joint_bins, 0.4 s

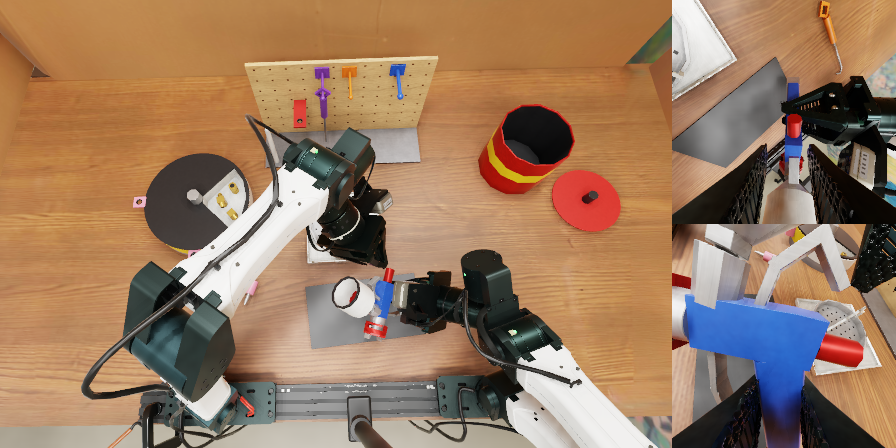R joints 19 53 14 -10 -37 -58, 185 -80 88, 32 74 -60, 93 -13 34, 28. L joints -35 109 91 -74 36 -10, 228 -32 161, -36 -47 -81, -31 -76 57, 35. Camera 68 26 801, 34 0 -94, -3 -100 -1

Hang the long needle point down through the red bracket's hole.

128 128 128 128 128 128 0 128 128 127 129 129 127 93
